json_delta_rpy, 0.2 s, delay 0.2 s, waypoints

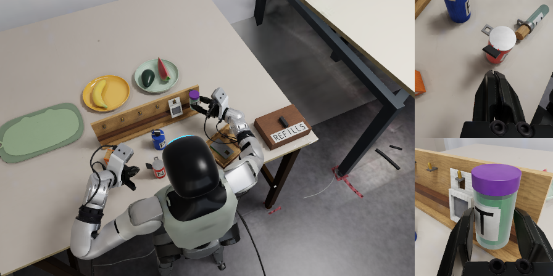R 416 -161 118, 77 64 -1, 64 -77 -2, 38. L 217 124 123, 36 -65 -67, -87 -49 1, 0. Camera -331 101 1104, 49 -21 -84, -38 -93 1

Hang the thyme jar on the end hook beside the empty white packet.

{"right": {"position": {"x": -1.1, "y": 2.6, "z": -18.0}, "rotation": {"roll": -0.1, "pitch": 0.2, "yaw": -0.3}, "grip": 0.00}, "left": {"position": {"x": 0.8, "y": -0.4, "z": 0.6}, "rotation": {"roll": 0.1, "pitch": 0.0, "yaw": 0.2}}}
